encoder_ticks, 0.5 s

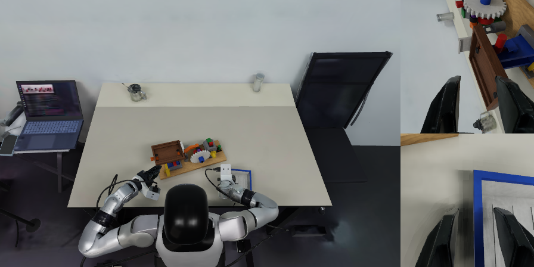R joints -39 -58 60 -18 92 16 -71, 297 -186 20, 67 -25 -69, -9 -96 25, 32. L joints 18 70 21 -38 24 -19 -24, 252 130 184, 72 -60 -36, -17 34 -92, 30. Camera -180 -18 1068, 57 -2 -82, 0 -100 2
1608,1389,2736,1838,3097,2225,1244,32,2254,2841,2289,1611,2321,1827,1779,30

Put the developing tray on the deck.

1604,1393,2735,1848,3093,2225,1253,0,2254,2841,2289,1611,2321,1827,1779,31
